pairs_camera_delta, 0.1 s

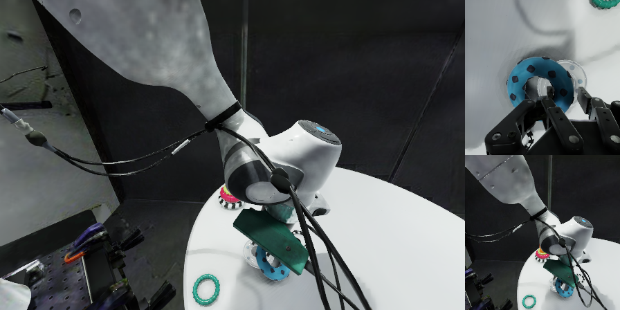R 79 240 457, -15 81 57, -80 -44 41, 41. Camera 473, -1 -88 -48

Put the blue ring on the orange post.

position x=+1 y=-25 z=-18 rotation rx=-5.8 ry=+4.2 rz=-6.5 grip=-1
